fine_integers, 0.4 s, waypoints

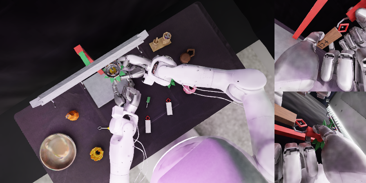R 544 17 249, 7 100 -1, -98 7 19, 15, tips -47 -82 193, -45 -105 193, -27 -77 97, -7 -80 91, 11 -88 81. L 528 16 168, 98 -5 18, -6 -100 1, 23, tips -47 79 192, -47 112 193, -27 77 97, -6 80 92, 12 87 83. Camera 379 24 1045, 6 -5 -100, -58 -81 0
54439,1729,24890,-10612,13814,12973,1464,-4675,-8201,19259,-4484,-10504,19347,-2711,-7733,9652,-663,-7982,9086,1104,-8783,8084,52813,1628,16839,19856,-494,23741,2310,-4684,7933,19206,-4717,11183,19314,-2723,7706,9706,-645,8033,9225,1204,8738,8320

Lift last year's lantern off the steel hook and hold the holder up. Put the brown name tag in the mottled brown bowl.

54466,1714,24910,-10608,13808,12973,0,-4676,-8200,19259,-4483,-10503,19346,-2711,-7734,9650,-663,-7982,9086,1104,-8783,8084,49615,1993,17004,19831,-598,23825,318,-4683,7933,19206,-4716,11182,19313,-2723,7707,9706,-645,8034,9224,1204,8738,8320
